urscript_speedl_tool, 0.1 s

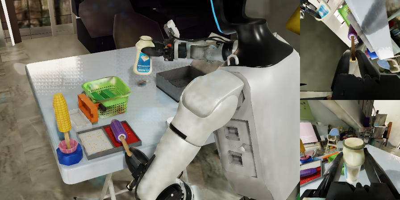R -16 387 1027, -99 3 12, 12 0 99, 44. L -51 533 691, -57 -20 80, -60 77 -23, 9. Camera 571, 0 48 87, 100 0 0

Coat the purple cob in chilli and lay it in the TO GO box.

speedl(in_tool([0.000, 0.000, 0.000, 0.00, 0.00, 0.00]), a=5) # right
rq_move(255) # right
speedl(in_tool([-0.036, -0.035, 0.022, -0.25, -0.22, -0.68]), a=5) # left
rq_move(255) # left
